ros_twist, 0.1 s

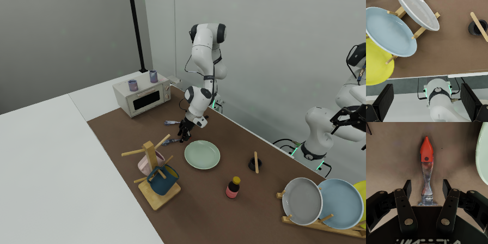R 534 -174 20, 34 -21 -92, 47 88 -3, 57. L 297 458 351, 0 0 -100, -8 -100 0, 87. Camera 993 370 787, -49 -56 -66, -75 66 0

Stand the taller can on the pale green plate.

right_twist: {linear: {x: 0.000, y: 0.000, z: 0.000}, angular: {x: 0.00, y: 0.00, z: 0.00}}
right_gripper: {position: 0.085}
left_twist: {linear: {x: 0.000, y: 0.000, z: 0.000}, angular: {x: 0.00, y: 0.00, z: 0.00}}
left_gripper: {position: 0.087}
